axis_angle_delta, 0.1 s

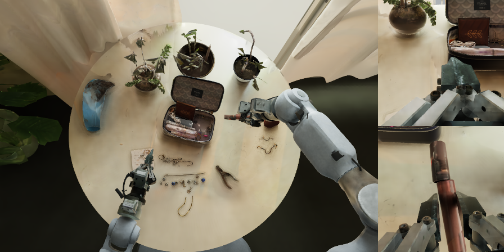R 590 -75 77, 4 38 -93, 100 6 7, 21. L 416 225 98, 95 -12 -27, -13 -99 -1, 0. Camera 269 71 1353, 20 3 -98, 15 -99 0

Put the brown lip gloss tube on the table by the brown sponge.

right position: 0.3 -0.8 -1.3; rotation: -0.36 -0.62 -0.70 0.4; gripper: 0.0
left position: 0.0 0.0 0.0; rotation: 0.98 -0.21 0.04 0.1
